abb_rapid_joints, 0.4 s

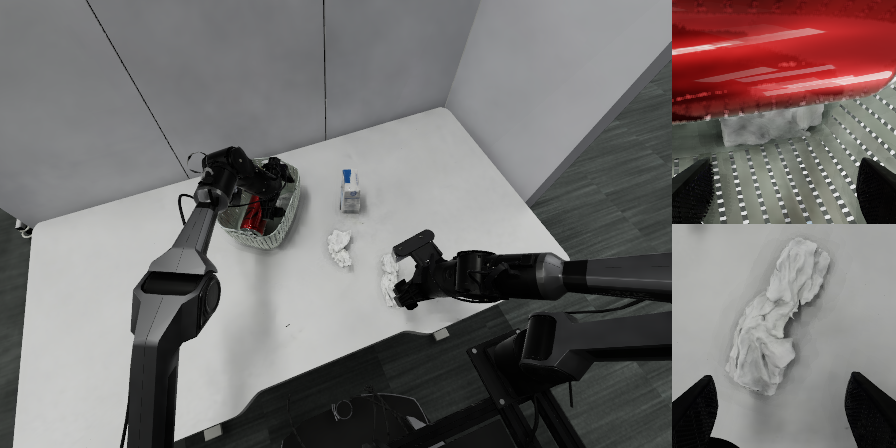R joints 43 74 -24 -25 27 49, 192 -187 79, 34 9 -94, 21 -98 -2, 67. L joints -25 151 -140 -23 64 -75, 506 -7 57, 14 -46 -88, 85 -40 34, 77. Camera 33 39 717, 47 -17 -87, -35 -94 0
T_ROB_R: MoveAbsJ [42.5,74.2,-23.7,-24.7,26.7,49.3], vmax, fine, tool0;
T_ROB_R: g_MoveTo 67.4;
T_ROB_L: MoveAbsJ [-25.4,150.9,-139.6,-22.7,63.5,-74.6], vmax, fine, tool0;
T_ROB_L: g_MoveTo 77.5;

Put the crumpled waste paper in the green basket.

T_ROB_R: g_MoveTo 67.1;
T_ROB_L: MoveAbsJ [-25.0,150.8,-138.8,-23.1,62.3,-74.2], vmax, fine, tool0;
T_ROB_L: g_MoveTo 78.0;
